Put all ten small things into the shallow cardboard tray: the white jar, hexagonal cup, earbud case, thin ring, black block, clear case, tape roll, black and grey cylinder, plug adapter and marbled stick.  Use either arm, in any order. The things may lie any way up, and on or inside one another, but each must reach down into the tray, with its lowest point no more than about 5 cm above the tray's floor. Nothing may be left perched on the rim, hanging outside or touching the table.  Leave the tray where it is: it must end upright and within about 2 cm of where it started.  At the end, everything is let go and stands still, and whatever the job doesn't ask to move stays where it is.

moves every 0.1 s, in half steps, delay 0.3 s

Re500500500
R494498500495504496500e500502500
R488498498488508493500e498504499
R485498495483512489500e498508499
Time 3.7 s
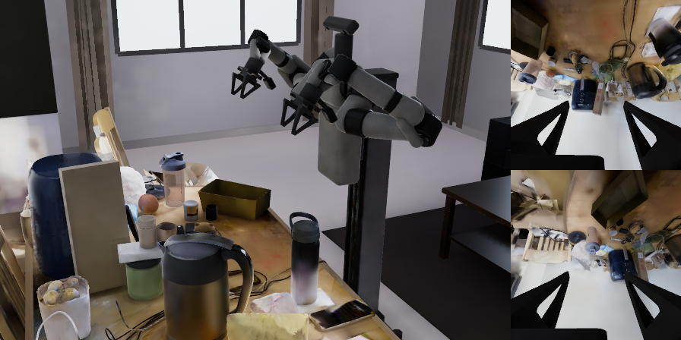C521 R483621753451584475538494408089e545618825 L522621643447583485528500404089e615617629

R478494496479516488500e496510499
R472492496474520484500e494512498
R466490494468522482500e494512498
R458486491464524481500e492514497
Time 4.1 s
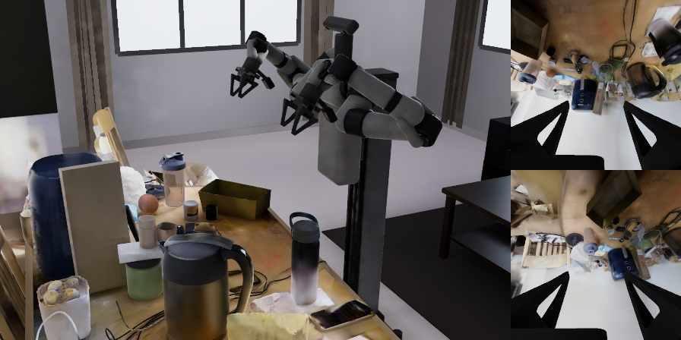C521 R481621752455584470533484407089e544618825 L522621643447583485528500404089e615617629

R451484493461528479500e491518497
R445480493457530478500e489520496
R441478493455530477500e488522493
R432478493453532477500e484522492
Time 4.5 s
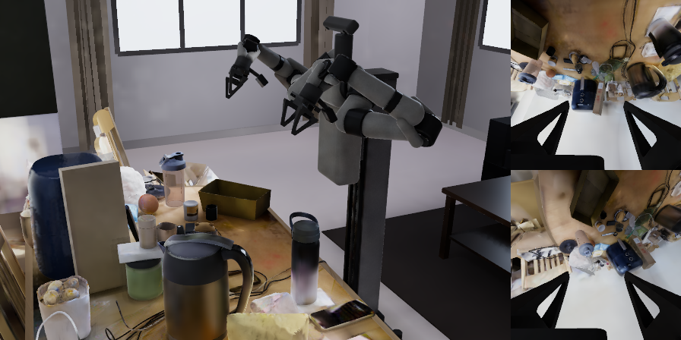C521 R474620749462582457514460410089e542621825 L522621643447583485528500404089e615617629

R428478493451534476500e482524491
R424480494450534473500e479524488
R419484494448534473500e475524487
R417488493451536472500e472524483
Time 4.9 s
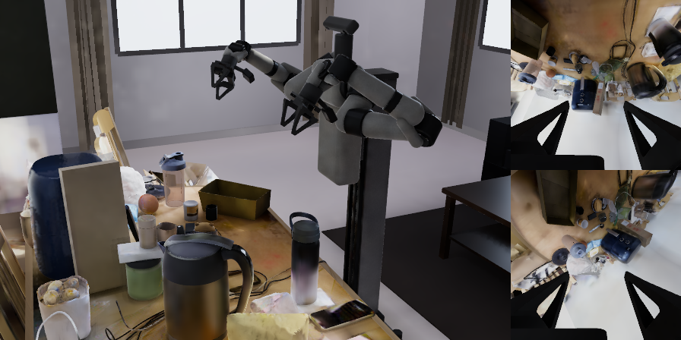C521 R462617747465572440486433427089e539625824 L522621643447583485528500404089e615617629

R417496489453534470500e469524480
R419502483456532469500e466522477
R423510478458532468500e465520474
R428518470463532467500e463520472
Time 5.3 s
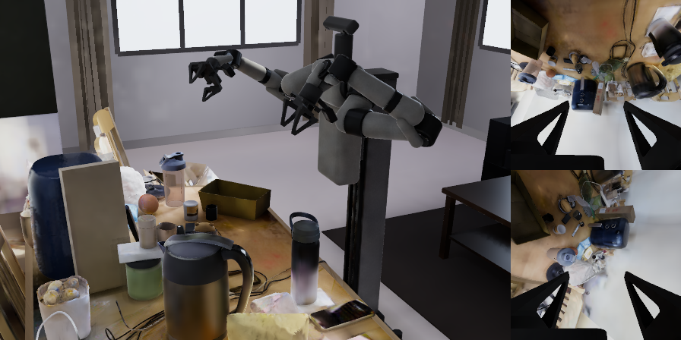C521 R446615744463556426454420462089e534629821 L522621643447583485528500404089e615617629

R435528462468530465500e460516469
R445534452472526465500e458514468
R455538443478524467500e457510465
R469544433484522467500e458506464
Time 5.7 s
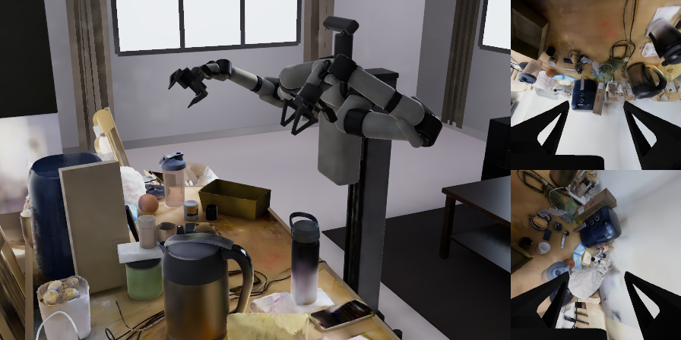C521 R430621739458545421429429497089e526633816 L522621643447583485528500404089e615617629

R483548428491520467500e457504461
R496548424498516470500e457500459
R509548422503514474500e459496460
R519546424507512475500e461494460
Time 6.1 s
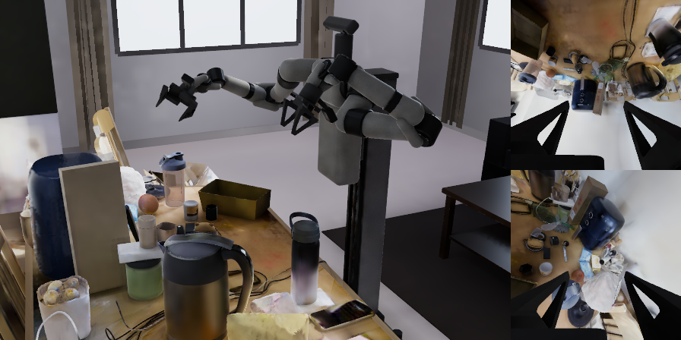C521 R423632727457546423414452519089e518635809 L522621643447583485528500404089e615617629

R530548428513508477500e464492459
R537542433515506482500e466488460
R542538443518504485500e469486463
R546536451520502486500e472486465
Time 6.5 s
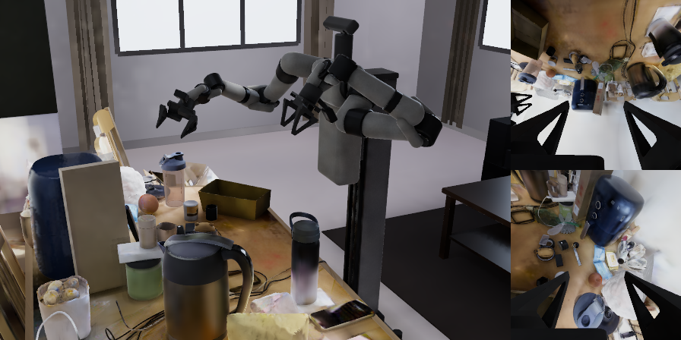C521 R426644712461558429408470526089e510634801 L522621643447583485528500404089e615617629

R544532461520502490500e474486465
R544528467521502495500e477486468
R540524476520500497500e480486472
R535518481518500498500e484486475
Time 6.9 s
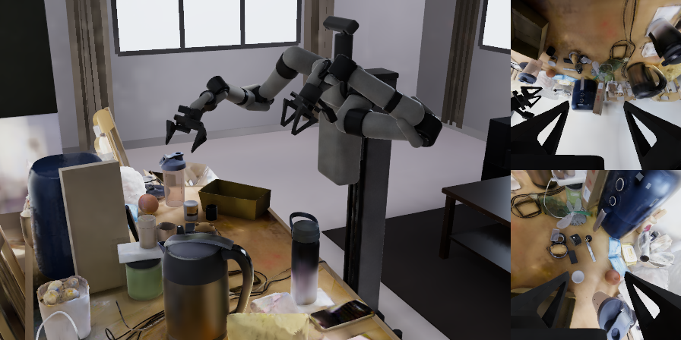C521 R436654701467572439406478526089e504631794 L522621643447583485528500404089e615617629

R528514487517500500500e485488477
R525512490513498498500e488490481
R518508492509500499500e492494487
R508504496506500500500e495496492
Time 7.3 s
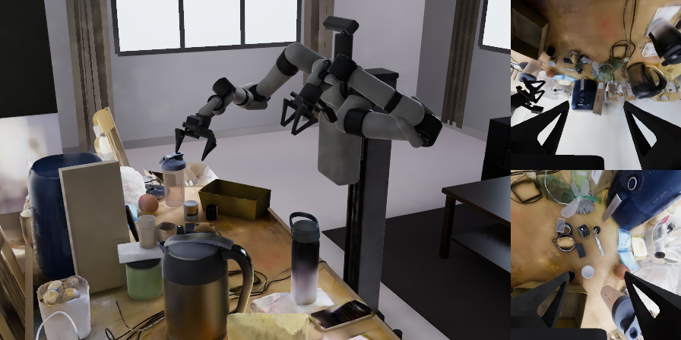C521 R444660697469581451405478523089e501629789 L522621643447583485528500404089e615617629

R504502495e498498495
R503504497
R503504497
R503504497
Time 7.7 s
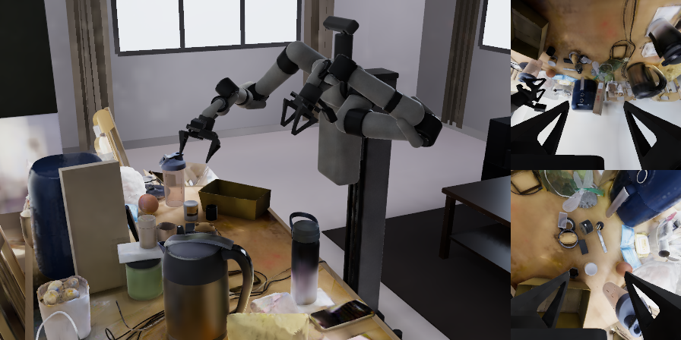C521 R447661696469584455405476522089e500628787 L522621643447583485528500404089e615617629

R503504497
R503502499
hold
hold
R486526491498500499460
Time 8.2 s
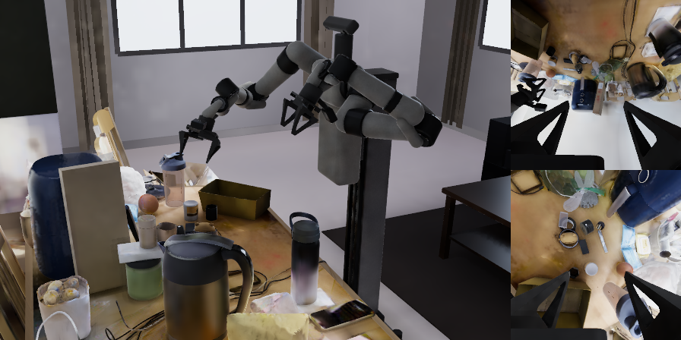C521 R447661696469584455405477521089e499627787 L522621643447583485528500404089e615617629

R471550481496500499460
R476546485496500499464
R479546482497500497484
R470550476
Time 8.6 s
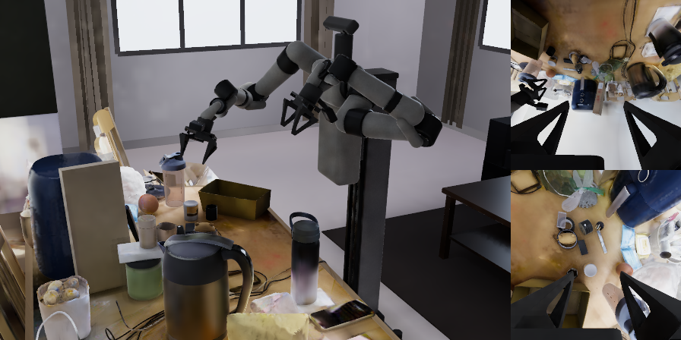C521 R445664695469584455405477522065e499628786 L522621643447583485528500404089e615617629

R466558477496498499500
R468556476494498498500
R466556477494500498500
R471558475495500496500
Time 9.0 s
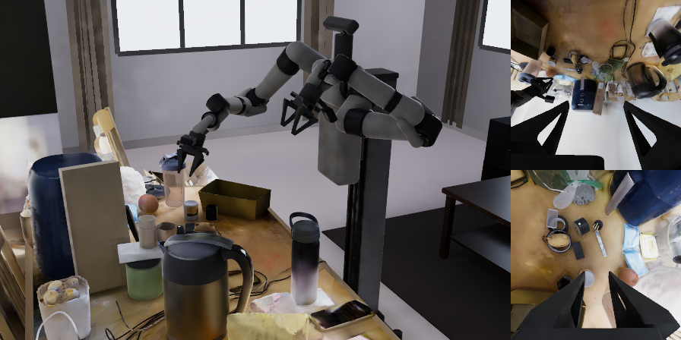C521 R438675691470584454405478522037e499632781 L522621643447583485528500404089e615617629

R471558475495498496500
R470556472494498498500
R470552476494500498500
R481530482
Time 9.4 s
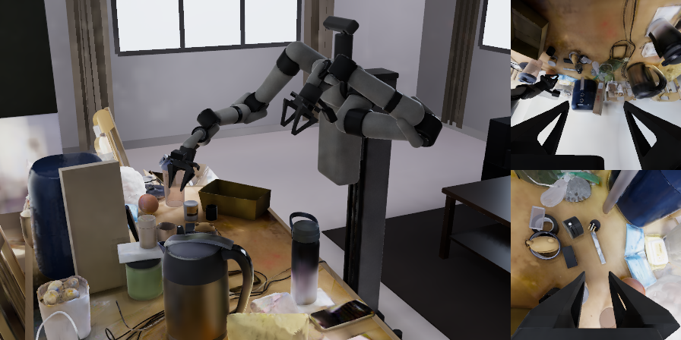C521 R431687687471583452405480522037e499635775 L522621643447583485528500404089e615617629

R484520486
R481522487496500501500
R483524488
R484518492
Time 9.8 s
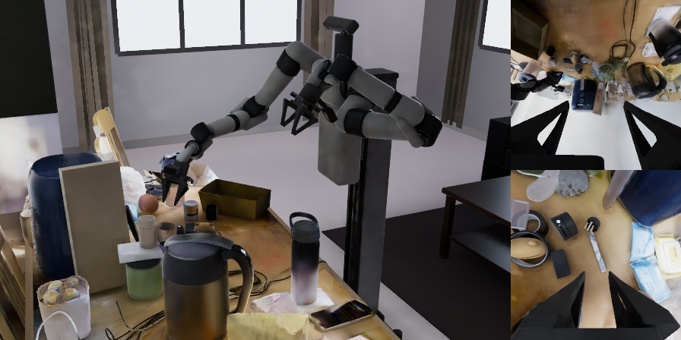C521 R426697684473582450404482522037e499637768 L522621643447583485528500404089e615617629

R486512491496500499500
R488508491
R489504494
R491504495
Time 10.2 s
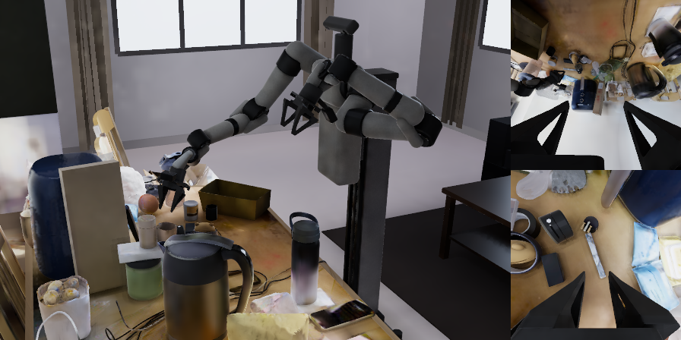C521 R424702682473582449404483522037e499637763 L522621643447583485528500404089e615617629

R491504495
R489504496
R489502496
R491498495
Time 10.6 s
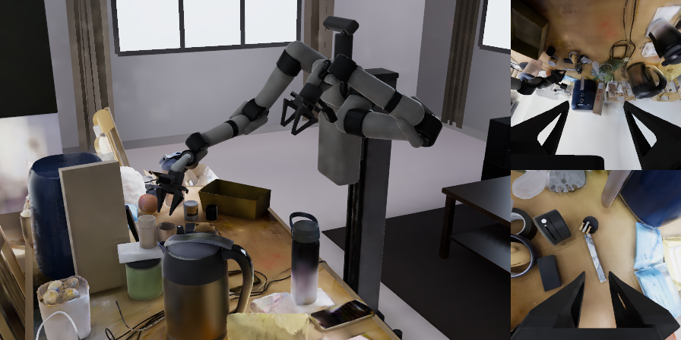C521 R423704681474582449404483522037e499637760 L522621643447583485528500404089e615617629

R494496498
R494496498
R494496500
R496496501
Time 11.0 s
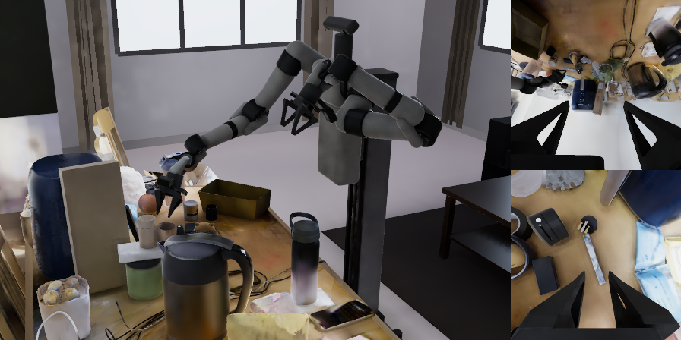C521 R422705680474582449404483522037e499637758 L522621643447583485528500404089e615617629

R496494501
R497496501
hold
hold
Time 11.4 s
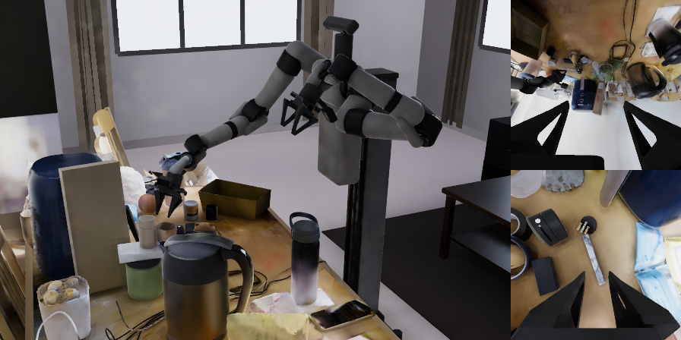C521 R422705680474582448404483522037e499637758 L522621643447583485528500404089e615617629

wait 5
R496520492
R493540485
R498544482
R502532477
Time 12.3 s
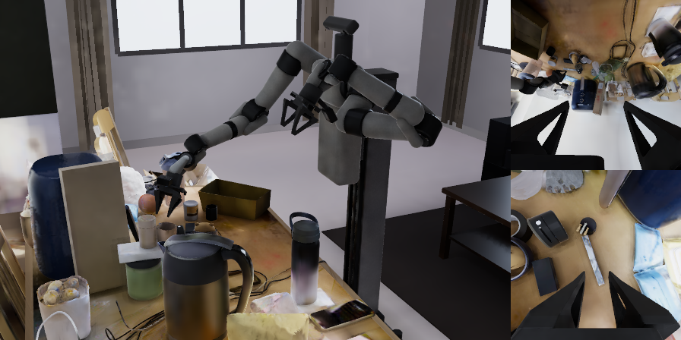C521 R421705680473581448404483522037e499637757 L522621643447583485528500404089e615617629

R498520482
R498514487
R500510489
R499506491
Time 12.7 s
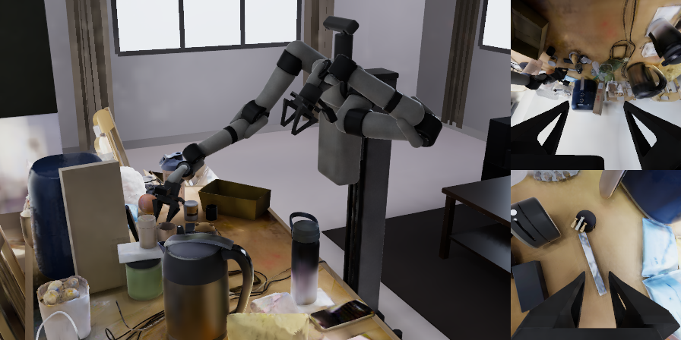C521 R419713678473581448404483523037e499637750 L522621643447583485528500404089e615617629

R501504492498500499488
R502504494498500499488
R502504494500498500469
R503504497502498501476
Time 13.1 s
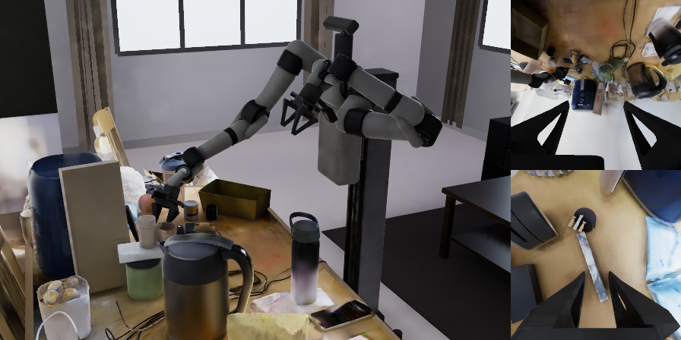C521 R419715677473581448404483523035e499636746 L522621643447583485528500404089e615617629

R507506498501500498487
R506506500501500498488
R506506500503500499488
R505494498
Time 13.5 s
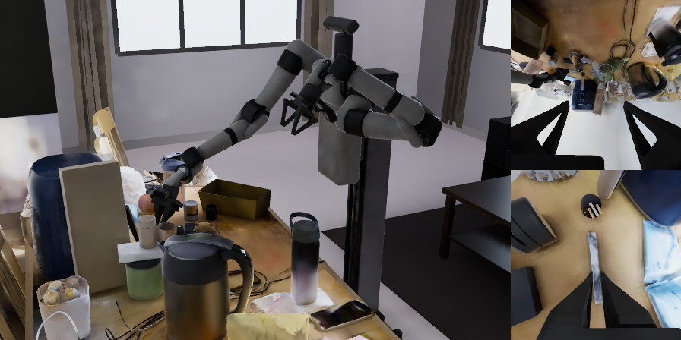C521 R418715677473580447404483523013e499635745 L522621643447583485528500404089e615617629

R504482499
R501462503
R500454511
R510444520
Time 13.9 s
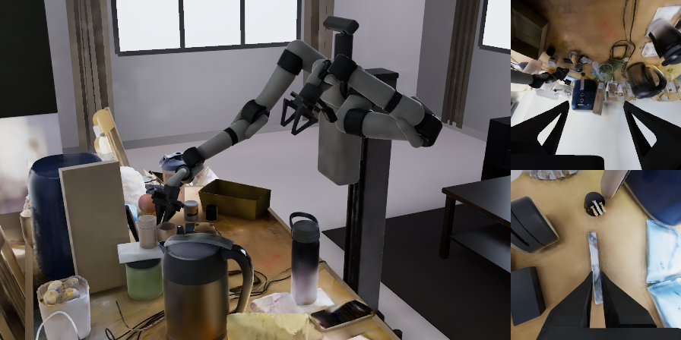C521 R419714676474581448404483523013e499635746 L522621643447583485528500404089e615617629

R520436528
R510460525
R500496517
R501512509
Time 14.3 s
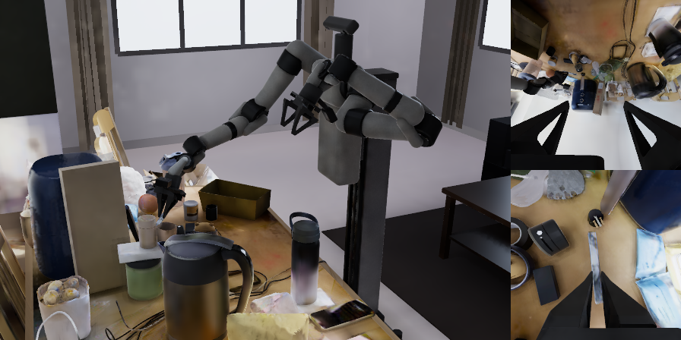C521 R422703676474581447404484522013e498636755 L522621643447583485528500404089e615617629

R503506503
hold
hold
hold
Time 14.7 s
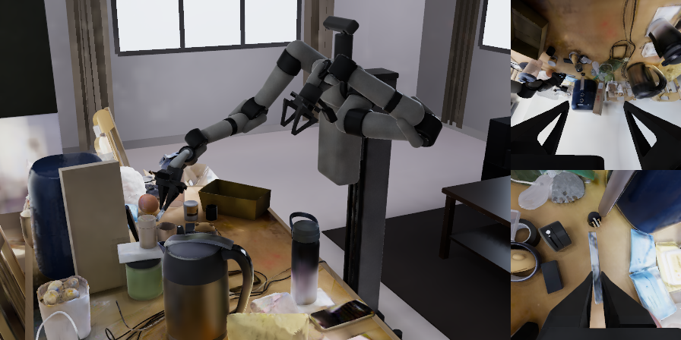C521 R422699679473581447404483523013e498636760 L522621643447583485528500404089e615617629

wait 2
R508474507503486497490
R516448514508470495490
R518438532510464495490
R520442544510466497490
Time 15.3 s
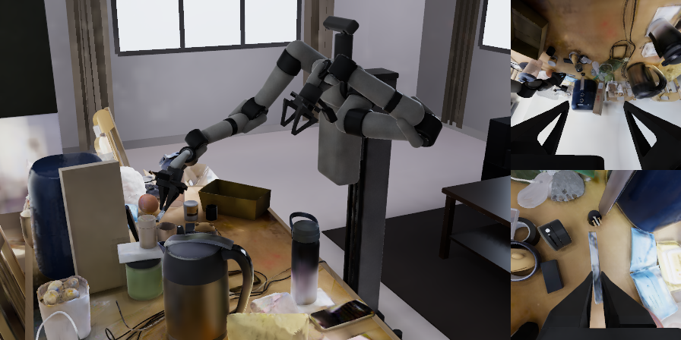C521 R423700679475581448404484521013e498635761 L522621643447583485528500404089e615617629

R534466553510466495490
R542480555511464493490
R543484558511464493490
R542480555510466495490
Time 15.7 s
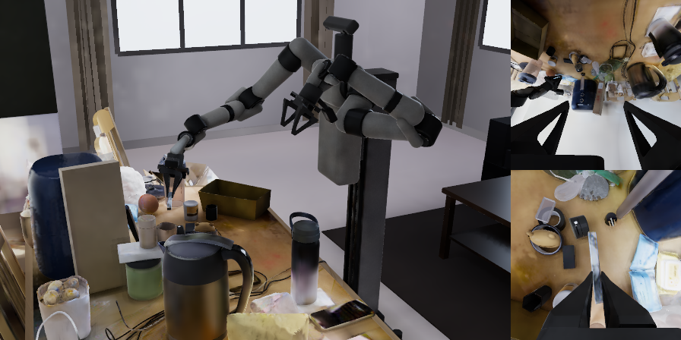C521 R429690685491586449401487496013e495627771 L522621643447583485528500404089e615617629

R542484554510466495490
R544490554511464493490
R544494556511464493490
R543494558510464495490
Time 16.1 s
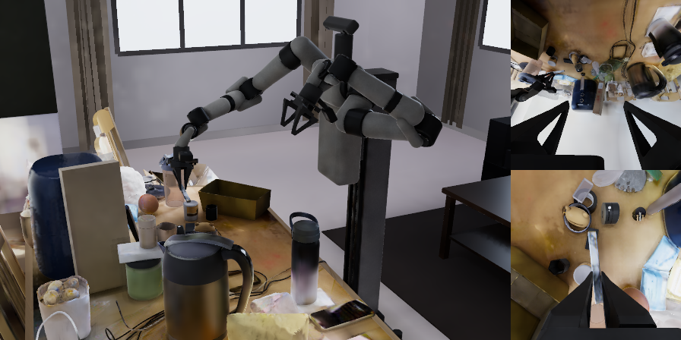C521 R439688696507589456405493471013e495620781 L522621643447583485528500404089e615617629

R543496558510464495490
R543500558512464496490
R541500557512464496490
R544500556512464496490
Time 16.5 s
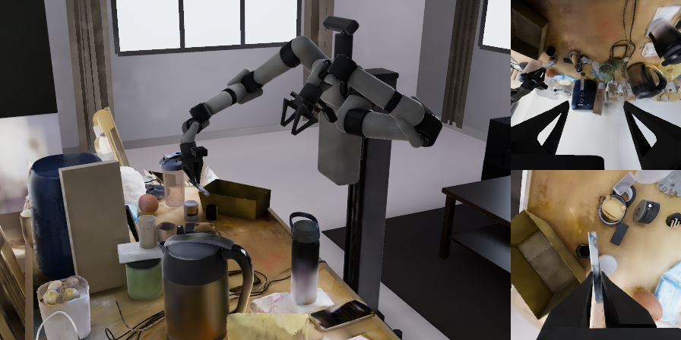C521 R449687706523591465415501447013e497615788 L522621643447583485528500404089e615617629

R543500558512464496490
R544502556512464496490
R521500535507478498490
R519500530506482500490
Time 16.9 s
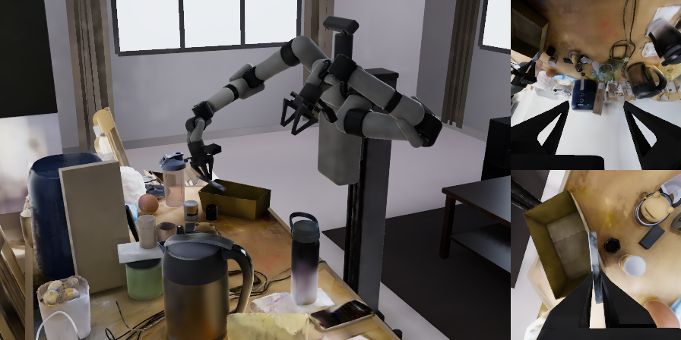C521 R459688717534591479432509428013e498611793 L522621643447583485528500404089e615617629

R524500534507476498490
R527502537510476497490e501474503
R511500523506486500490e497474497
R502496518504490501490
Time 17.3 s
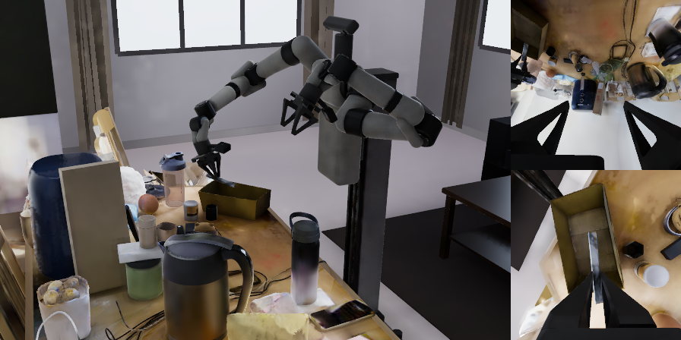C521 R466688724540591489445514418013e500609796 L522621643447583485528500404089e615617629

R503492514502490501490
R509498516503488499490
R510500519504490499490
R508500513504492499490e498482495
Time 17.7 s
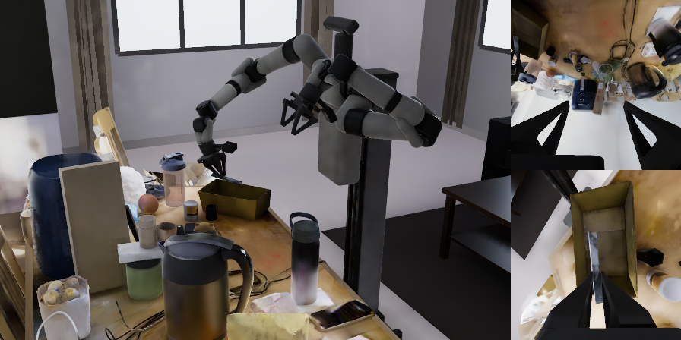C521 R470689729541591497454518413013e500606796 L522621643447583485528500404089e615617629

R508500513504492499490e496478492
R499496508501492503490
R500492500499492502490
R502496505500492500490
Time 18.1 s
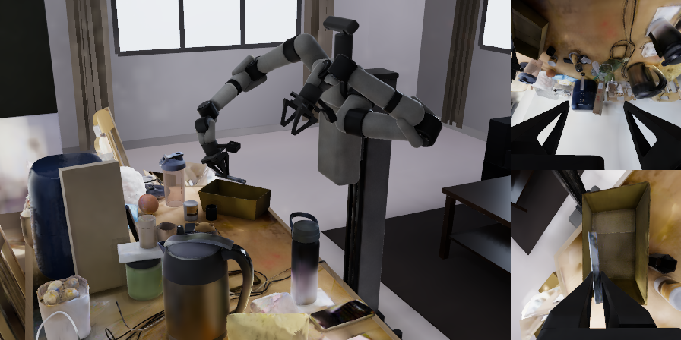C521 R473690732543590503460522411013e500604796 L522621643447583485528500404089e615617629

R504498506
hold
Re498488493
Re496488492
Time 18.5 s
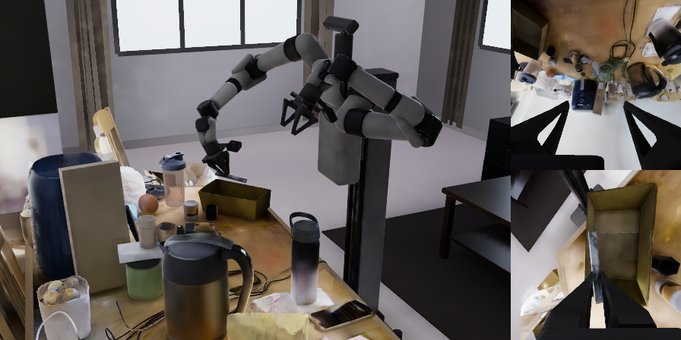C521 R473690733543590503463521409013e500602796 L522621643447583485528500404089e615617629

R492496497
R496496492
R499498496
hold
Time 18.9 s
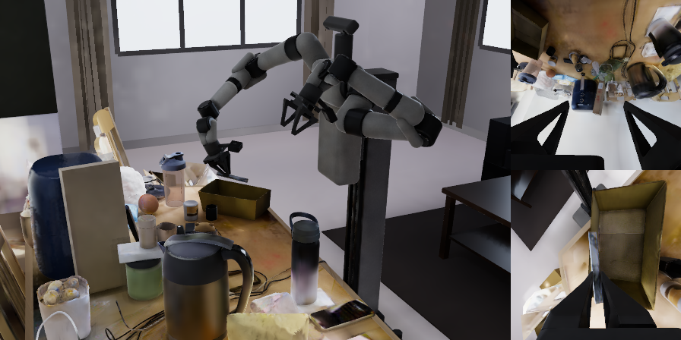C521 R474690734543590505464523409013e500601796 L522621643447583485528500404089e615617629

hold
hold
hold
hold
